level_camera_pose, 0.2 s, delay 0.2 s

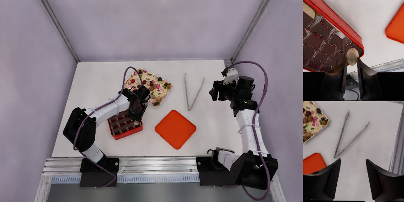R 327 746 491, -23 51 83, 96 0 27, 61. L -97 872 381, 9 99 15, 91 -2 -40, 24. Camera 966, -2 87 50, 100 2 0
R582687373477551583596500527061 L476718345509599515591498460024

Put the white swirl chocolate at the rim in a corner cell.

R582687373477551583596500527060 L476721346507599513592498460014
